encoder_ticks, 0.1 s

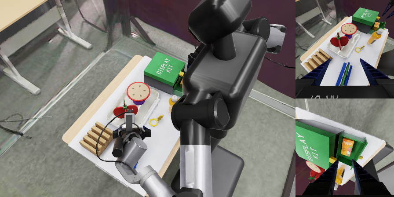R joints 30 -51 -9 -130 -63 66 -9, 190 -306 129, 25 24 -94, -90 -29 -32, 45. L joints 32 57 9 -131 89 45 144, 256 221 212, 44 -63 -64, -82 -57 0, 103. Camera -57 585 1182, 29 -47 -84, -85 -53 0
2388,1465,1943,573,1329,2800,1945,45,2407,2700,2152,559,3062,2559,3681,103

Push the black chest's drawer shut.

2472,1486,1936,528,1393,2734,1863,45,2407,2700,2152,559,3062,2559,3681,103
